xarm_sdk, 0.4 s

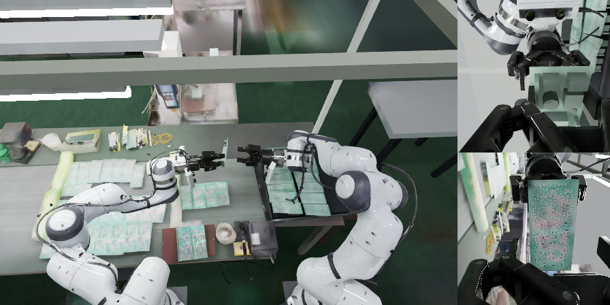R 599 -34 229, 15 99 0, 0 0 100, 88. L 575 32 228, 10 -99 0, 0 0 -100, 57. Camera -88 40 1250, 57 -3 -82, -4 -100 0
right.set_servo_cartesian([599.4, -33.9, 229.2, 90.0, 0.2, 171.3])
right.set_gripper_position(850)
left.set_servo_cartesian([574.6, 32.2, 228.2, -90.2, -0.2, -174.0])
left.set_gripper_position(554)

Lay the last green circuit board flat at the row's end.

right.set_servo_cartesian([608.6, 8.6, 227.6, 89.4, 0.1, 170.7])
right.set_gripper_position(849)
left.set_gripper_position(160)
